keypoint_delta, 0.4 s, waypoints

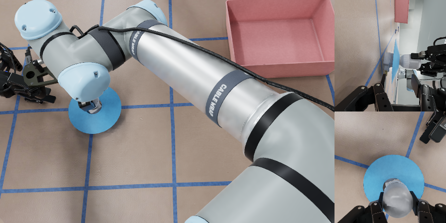R -245 693 350, -1 100 1, -35 -1 94, 50. L -375 733 381, 97 12 -23, 12 -99 -3, 50. Camera 798, -4 91 40, 100 4 0

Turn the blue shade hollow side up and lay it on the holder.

R500504500487500537515502460 L500500500501496500500505500
